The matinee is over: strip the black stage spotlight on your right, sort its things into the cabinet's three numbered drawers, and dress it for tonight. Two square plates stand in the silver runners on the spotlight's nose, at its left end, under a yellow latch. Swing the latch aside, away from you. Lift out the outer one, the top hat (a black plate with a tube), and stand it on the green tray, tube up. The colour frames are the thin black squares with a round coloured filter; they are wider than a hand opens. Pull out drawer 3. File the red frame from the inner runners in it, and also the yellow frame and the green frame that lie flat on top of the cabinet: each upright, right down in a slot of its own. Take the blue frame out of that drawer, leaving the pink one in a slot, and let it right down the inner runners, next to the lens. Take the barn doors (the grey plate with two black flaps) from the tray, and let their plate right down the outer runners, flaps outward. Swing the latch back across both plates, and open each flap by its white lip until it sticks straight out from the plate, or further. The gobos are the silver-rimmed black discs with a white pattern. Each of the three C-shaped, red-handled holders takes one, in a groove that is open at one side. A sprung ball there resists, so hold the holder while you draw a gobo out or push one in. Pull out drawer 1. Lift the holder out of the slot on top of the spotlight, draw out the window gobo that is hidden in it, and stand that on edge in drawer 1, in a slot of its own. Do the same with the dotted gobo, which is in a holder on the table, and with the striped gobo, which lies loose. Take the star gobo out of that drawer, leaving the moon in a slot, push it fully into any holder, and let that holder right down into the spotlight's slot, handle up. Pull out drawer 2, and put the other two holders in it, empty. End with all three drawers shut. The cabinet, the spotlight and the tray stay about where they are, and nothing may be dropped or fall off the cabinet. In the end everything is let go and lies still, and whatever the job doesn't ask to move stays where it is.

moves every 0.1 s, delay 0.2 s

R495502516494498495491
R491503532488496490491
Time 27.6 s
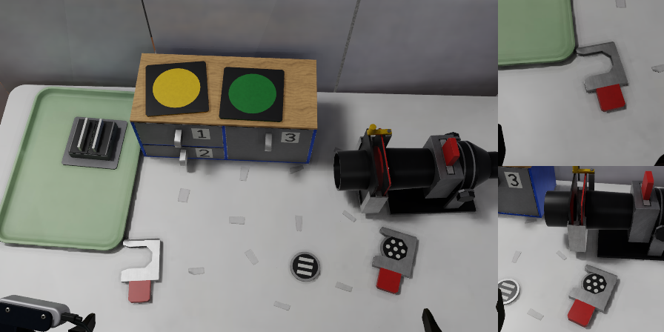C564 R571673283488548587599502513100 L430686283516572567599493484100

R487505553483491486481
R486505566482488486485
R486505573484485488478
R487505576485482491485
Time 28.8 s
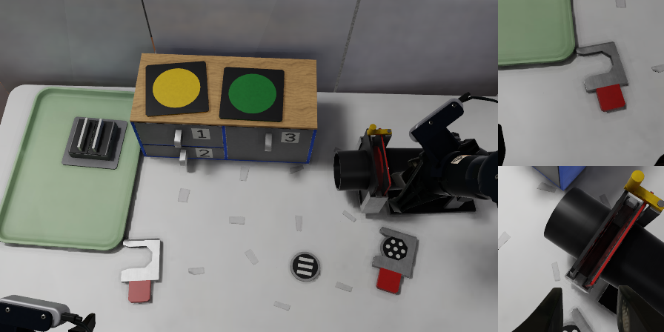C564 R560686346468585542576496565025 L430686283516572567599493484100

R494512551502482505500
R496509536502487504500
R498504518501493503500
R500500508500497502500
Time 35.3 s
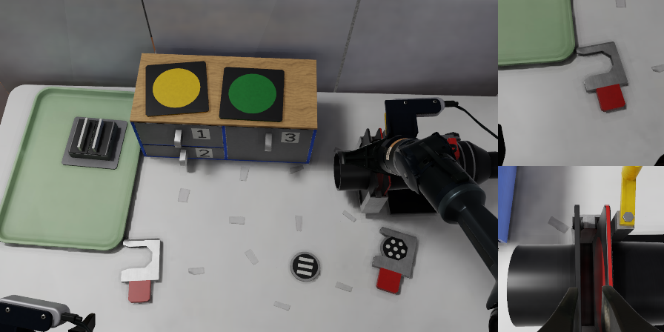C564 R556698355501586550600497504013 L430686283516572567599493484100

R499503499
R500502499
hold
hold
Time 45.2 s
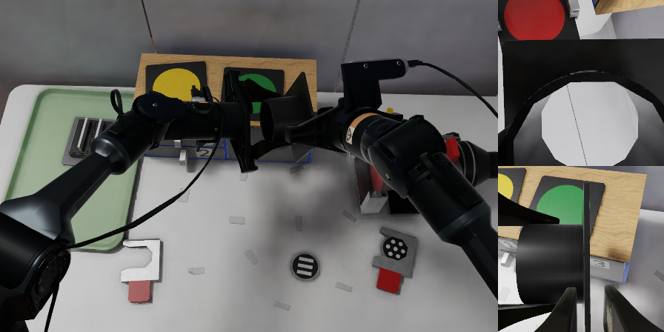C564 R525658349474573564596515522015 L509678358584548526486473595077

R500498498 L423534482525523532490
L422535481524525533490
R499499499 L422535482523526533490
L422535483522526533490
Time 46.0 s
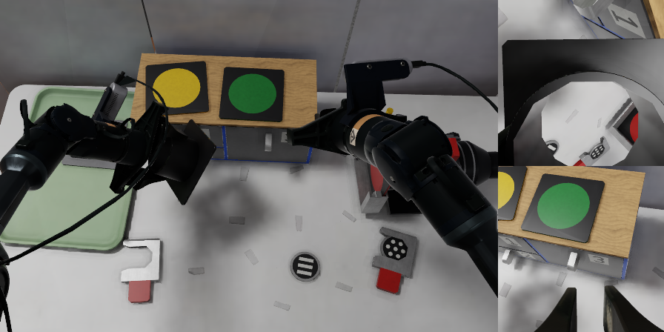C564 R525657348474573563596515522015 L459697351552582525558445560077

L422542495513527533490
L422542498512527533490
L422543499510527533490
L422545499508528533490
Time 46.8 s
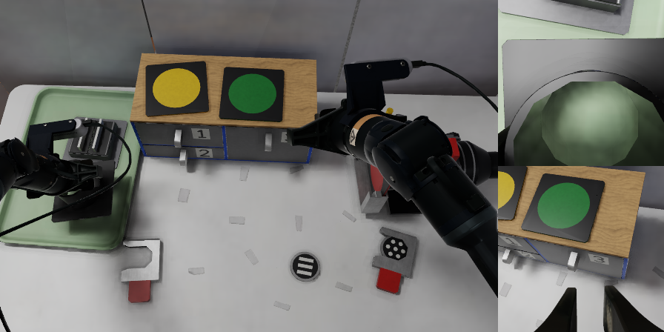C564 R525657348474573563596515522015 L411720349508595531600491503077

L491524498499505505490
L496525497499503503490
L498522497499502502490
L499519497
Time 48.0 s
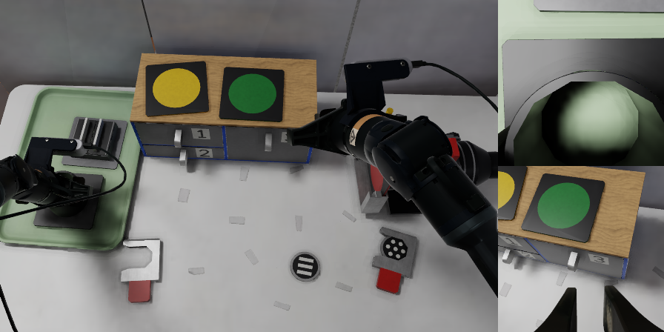C564 R525657348474573563596515522015 L406731349502595531600499495077

L500502499
L500502498
L500502498
L501501498
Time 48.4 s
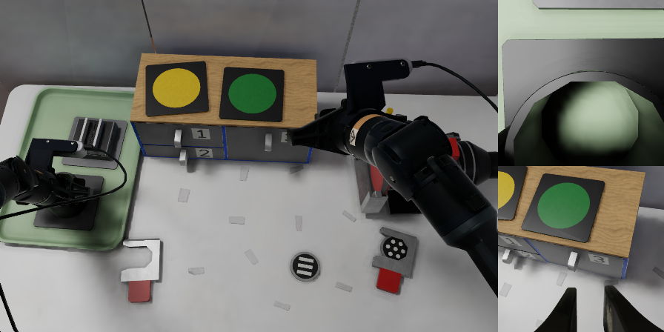C564 R525657348474573563596515522015 L406731349502595531600500494077

L501501499
L501501499
hold
L500501498
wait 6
R495508514499499498500 L500501499500500500523
R490516529498499496500 L501501499500500500523
R485527546498497495495 L500501499500500500519
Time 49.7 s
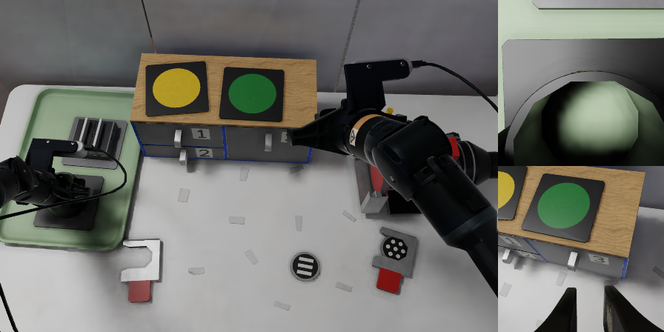C564 R524657349474573563596515522015 L406731348502595531600500494080

R483534556498496494495 L499498503
R482537562500496494495 L499497505
R481535564501495495500 L499497504
R481534564503495497500 L499487503
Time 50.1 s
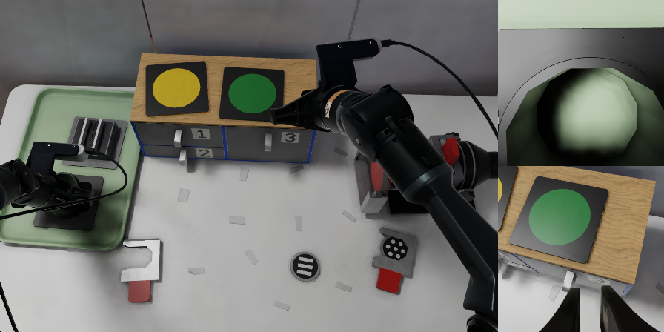C564 R518668365478577560596509525010 L406732347503595530600499494099

R481534563505494498500 L499477502
R481535563507494498492 L499466501
R481535563508494499492 L499460500
R483533561510495500500 L499466499
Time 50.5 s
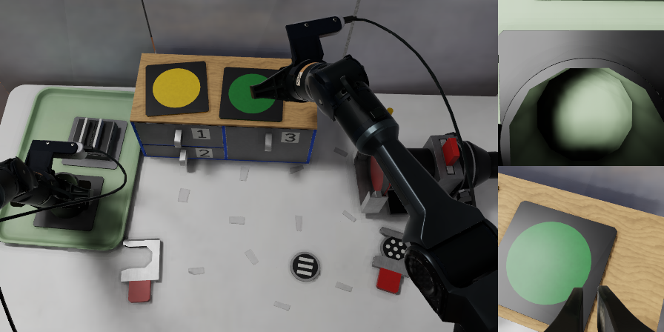C564 R512682386477576561595504531000 L407728347503595530600499494099

R484532559512495501500 L498473499
R488524546511496502500 L498484499
R492516533509496502500 L498490500
R497505518506498502500 L498494501
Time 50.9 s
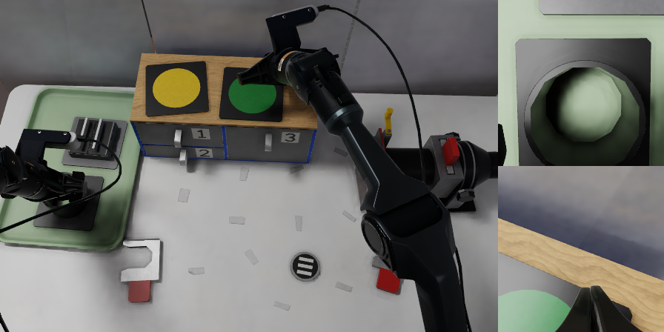C564 R506695405475570567593500536000 L407719347503595530600499494099

R500496510505499501500 L498494501
R501491505503500501500 L498494502
R501491504 L498494502
R502493503 L498495502
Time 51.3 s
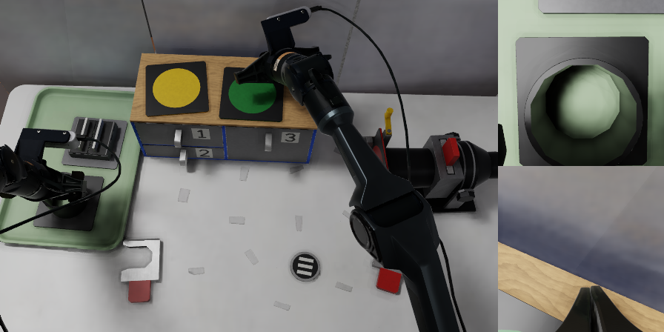C564 R504698409473567569593499537000 L407719347503595530600499494099

R503497502 L499497501
R502499501
R502499501
hold
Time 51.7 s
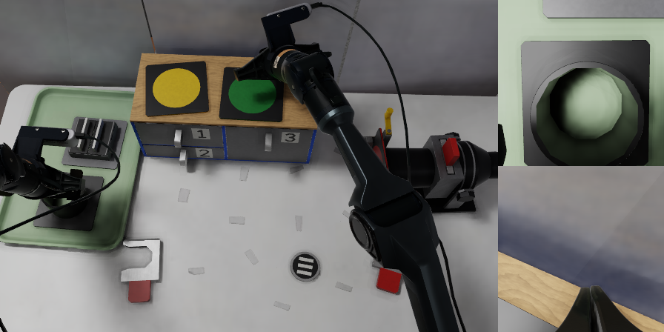C564 R504697409472566570593499537000 L406718347502595531600500494099

hold
hold
hold
hold
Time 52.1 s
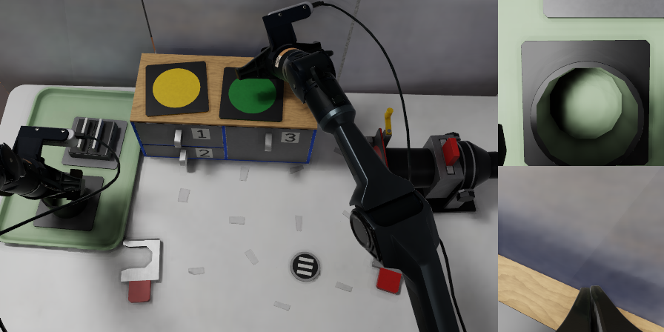C564 R505696410473566570593499537000 L406718347502595531600500494099

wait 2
R499505500
R499510500
R501517496497499499500
R503520492495500498500
R506520486491500496500
R508523481487500495500
R507522480488500495500
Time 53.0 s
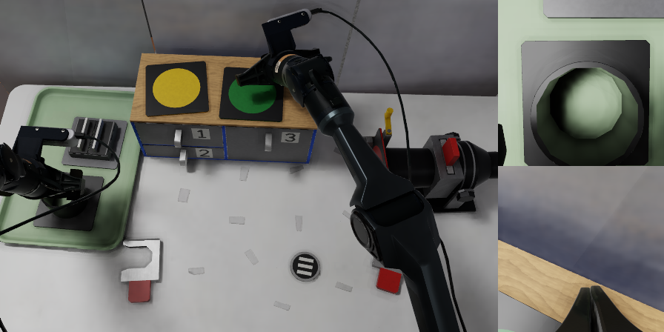C564 R505701408473569568593499538000 L406718347502595531600500494099

R506522481490500496500
R504522480492500497500
R503522479493500497500
R502522478493500497500
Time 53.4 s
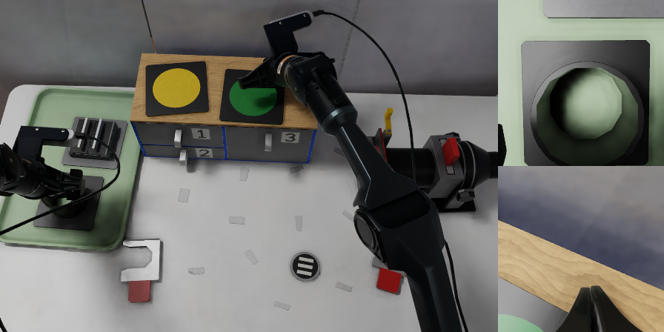C564 R507701405474572564592499538000 L406718347502595531600500494099

R502523477493500497500
R500523475494500497500
R499523474494500497500
R498524474494500497500
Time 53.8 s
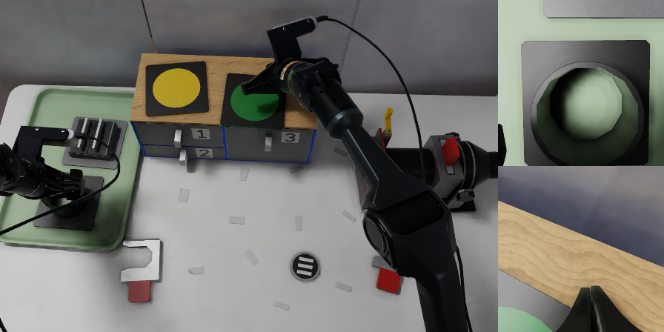C564 R508700401474572564593500538000 L406718347502595531600500494099

R498524473494500496500
R498524474493499496500
R498525474493499496500
R498524479494499497500
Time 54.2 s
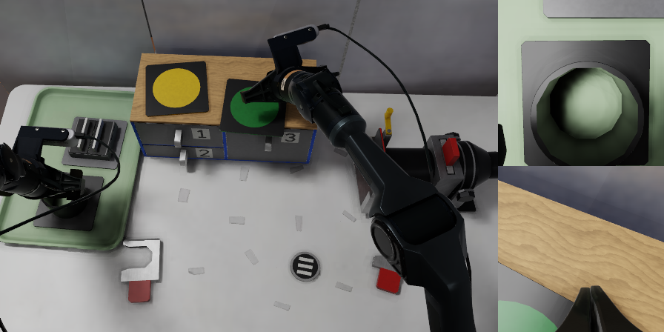C564 R508700396474572565593500537000 L406718347502595531600500494099

R498524482494499497500
R495515493499500499500
R493507502504500501500
R491500507506500502500
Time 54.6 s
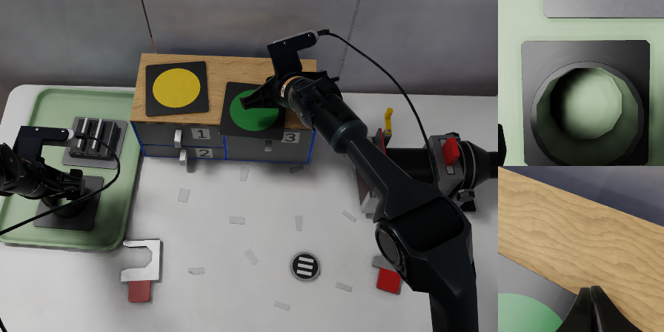C564 R508700394474571565593500537000 L406718347502595531600500494099

R491493510507499502500
R493491508505499501500
R495487506503499501500
R496489503
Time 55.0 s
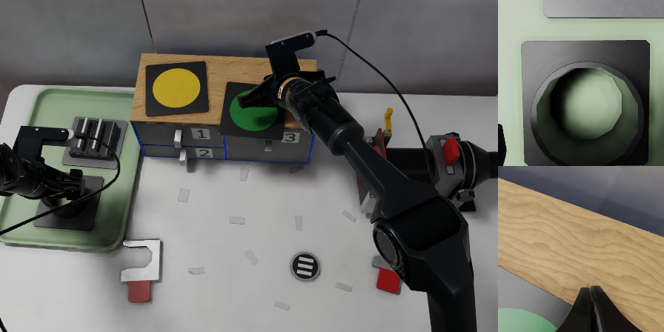C564 R506699397473568569593500537000 L406718347502595531600500494099

R497494500
R498499499
R498500499
R498500499
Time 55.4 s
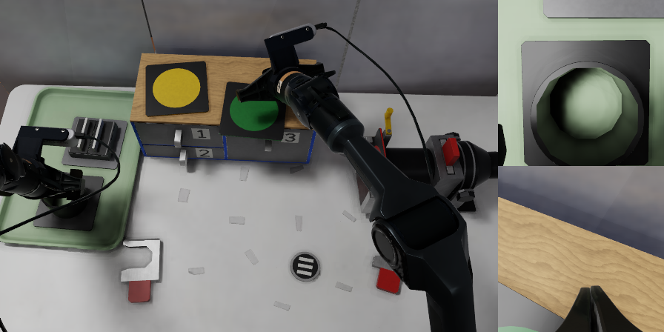C564 R506697398472566570593499537000 L406718347502595531600500494099

R498500499
R498501499
hold
hold
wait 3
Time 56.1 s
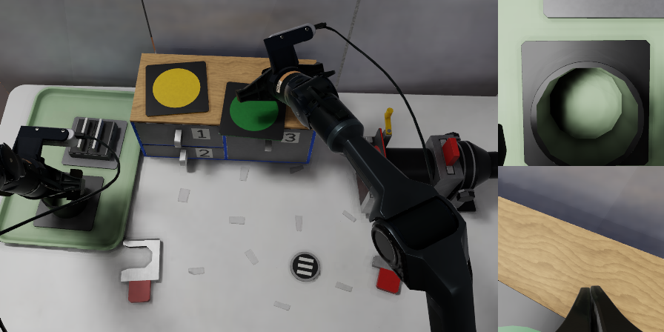C564 R505697398472566570593499538000 L406718347502595531600500494099

hold
R500495500
R501489500
R500489494504494497514
R499490488507488494506
R499492475516479487505
R498492465524473483500
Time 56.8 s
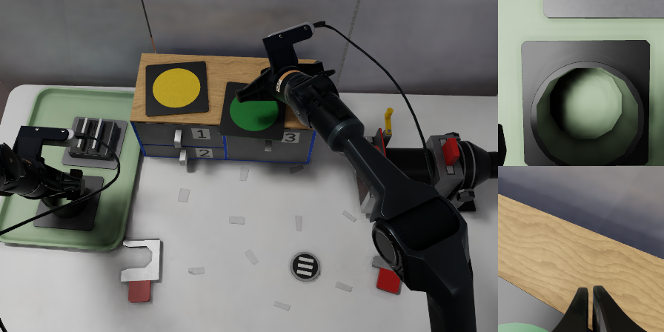C564 R505696396471566569590496543008 L406718347502595531600500494099

R498492458531471479506
R496491456535472478505
R496490455538476476508
R498489454541480473506
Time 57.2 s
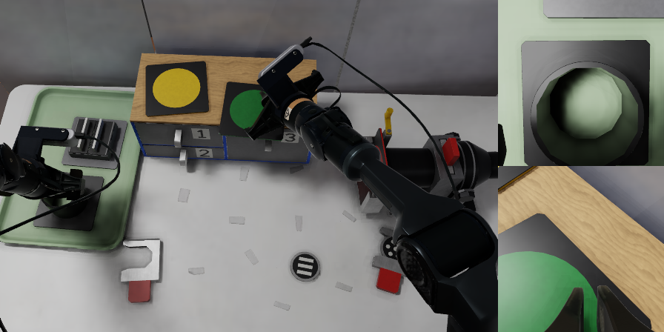C564 R504696383460555574569465563010 L406718347502595531600500494099

R501492454542486471507
R502495454542489471505
R504503466540492469500
R506510477538495468500
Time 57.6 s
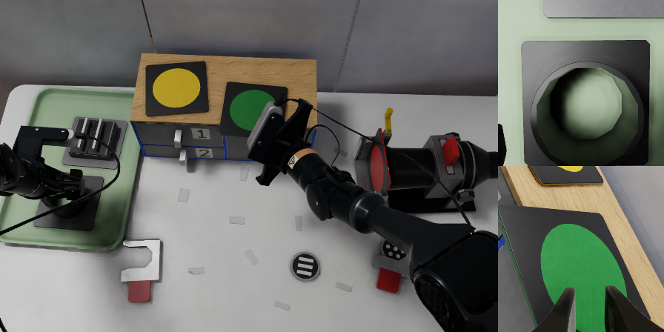C564 R503696366456534583536422551019 L406718347502595531600500494099

R507512490529498474500
R508514495521500480500
R506508498511501489500
R504503499506501495500
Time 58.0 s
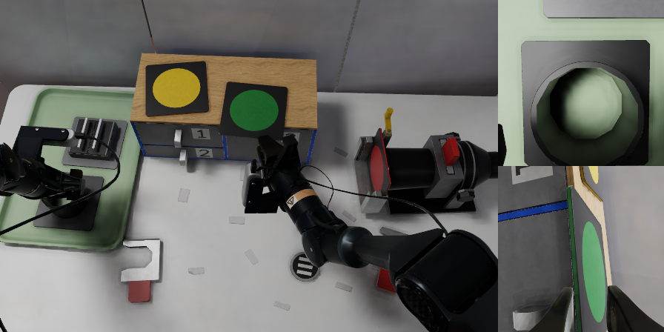C564 R503699361458517589506403522019 L406718347502595531600500494099

R503501499
R503501499
R502502499
R502502499
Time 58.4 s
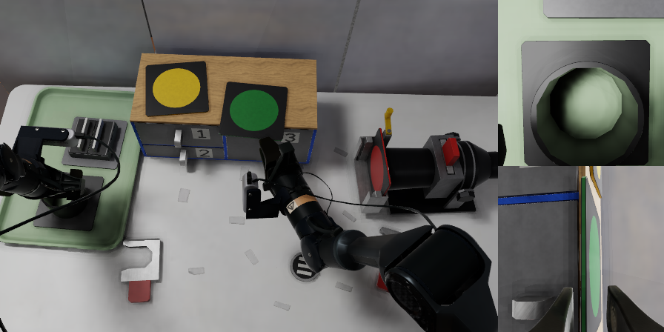C564 R504699361459515590501401517019 L406718347502595531600500494099

R502502498
R502501499
hold
hold
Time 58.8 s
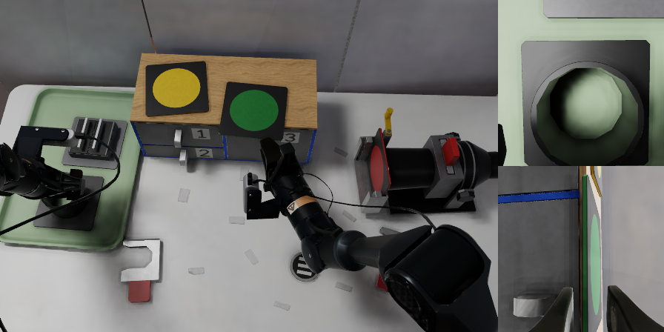C564 R504700361460515590501401516019 L406718347502595531600500494099

hold
R497500505
R495500511
R491500518
R488499523500499501500
R489500522
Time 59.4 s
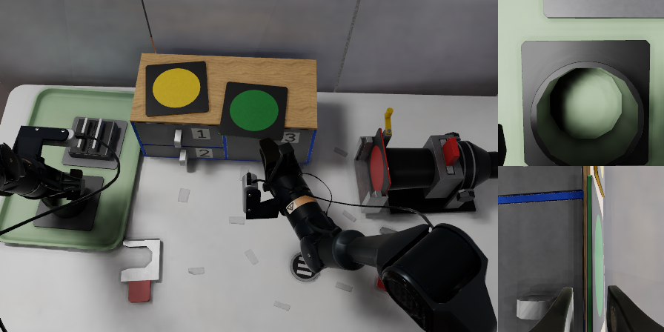C564 R503700362459514590502401516019 L406718347502595531600500494099

R491500519
R494499512
R496498508
R498496505
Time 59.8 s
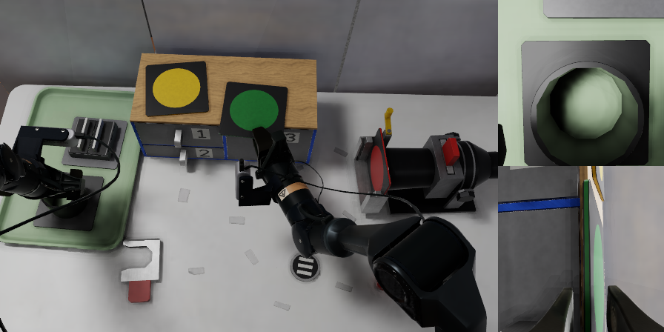C564 R500701368459514590502401517019 L406718347502595531600500494099

R498494504
R498491504500499500494
R498487504501499500494
R498484504501499500492
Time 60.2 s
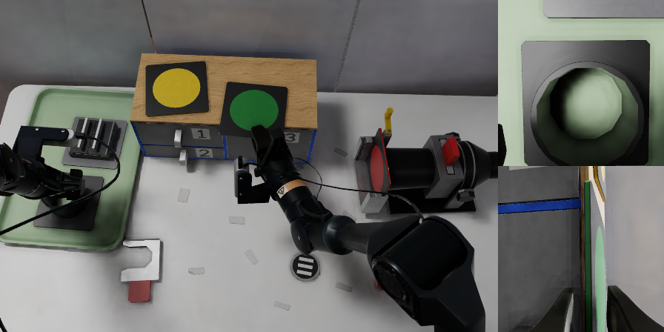C564 R500701368459516590502402518018 L406718347502595531600500494099

R499482504502500501495
R499484504
R499487504
R499488504
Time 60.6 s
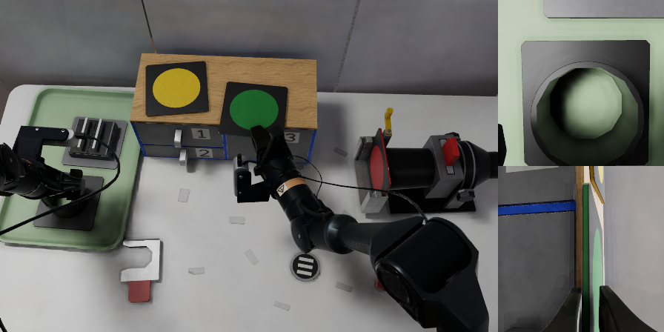C564 R500700368459516590501402518010 L406718347502595531600500494099

R499488504
R499488504
R499488504
R499490503501500501490
R500494502501500500490
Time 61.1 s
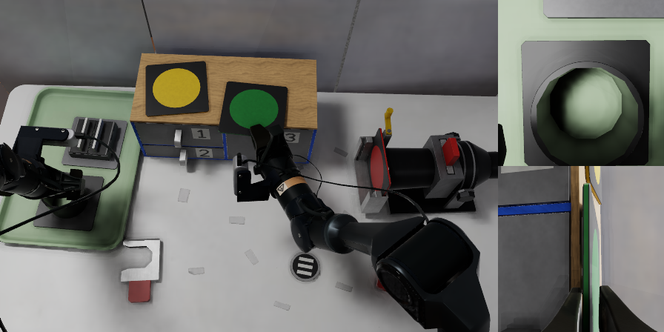C564 R500698369459515590502402517010 L406718347502595531600500494099

R501498501
R501504500
R501502500
R501502500
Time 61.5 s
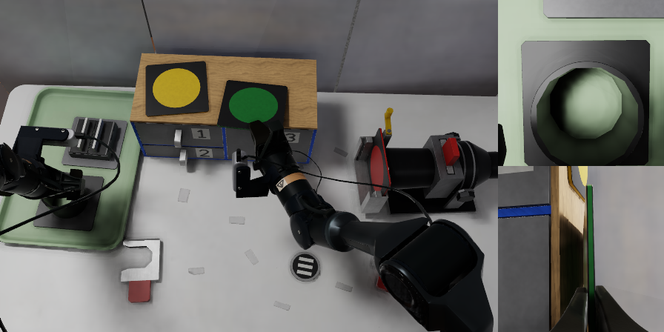C564 R499696369458514590502401516004 L406718347502595531600500494099

R501502500
hold
hold
hold
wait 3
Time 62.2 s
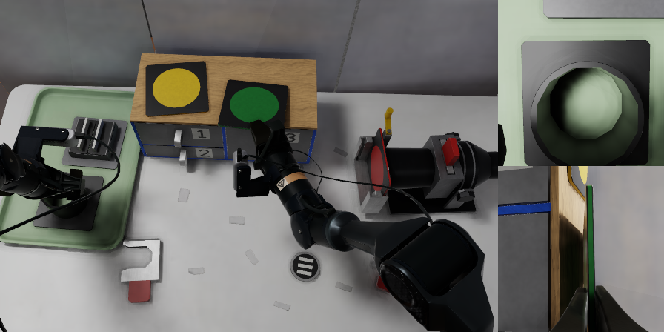C564 R500696370459514590502401516004 L406718347502595531600500494099

R500493497
R500486495
R500480493 L519497504500500500493
R501475492 L538495508500500500493
R503477494497500504497 L561491511501500500486
R505481495493500506497 L574489512501500500490
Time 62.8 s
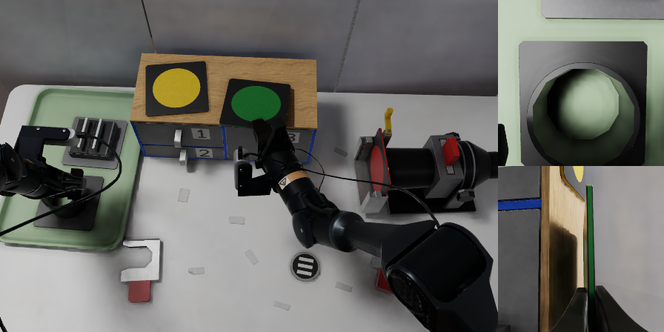C564 R501692369460515590501401517004 L410717348502595531600500494093

R516479494482501513497 L579488512503499501485
R526475493473502520497 L580488512504498501489
R535471493465506525497 L579490512506497501484
R537469491463508526497 L579493511506497501489
